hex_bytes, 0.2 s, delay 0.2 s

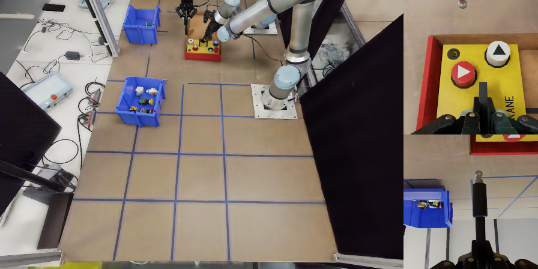R -69 792 1167, -3 42 -91, 100 -1 -3, 10. L 42 927 1183, -50 86 2, 5 1 100, 10. Camera 1020, 3 89 46, 100 -3 0

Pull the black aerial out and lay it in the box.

7FA7FC801800800800FFA800800800800800800FE8
